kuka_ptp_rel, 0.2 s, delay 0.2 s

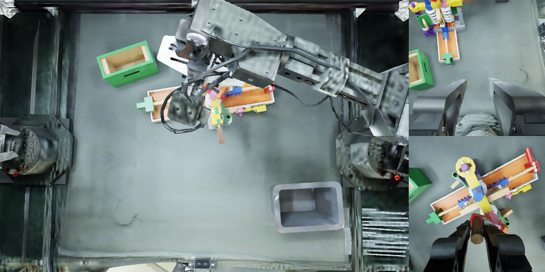R joints -19 26 -38 1 99 -89, 153 -4 220, 0 1 -100, -30 -95 -1, 16. L joints -1 -63 32 1 77 -1, 8 309 319, 0 -69 -73, -100 1 0, 26. Camera -5 -7 717, 7 1 -100, 1 -100 0

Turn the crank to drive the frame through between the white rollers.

R: PTP_REL {A1 -0.21, A2 -0.82, A3 1.94, A4 -0.20, A5 -1.13, A6 7.66}
R: GRIP(11.3)
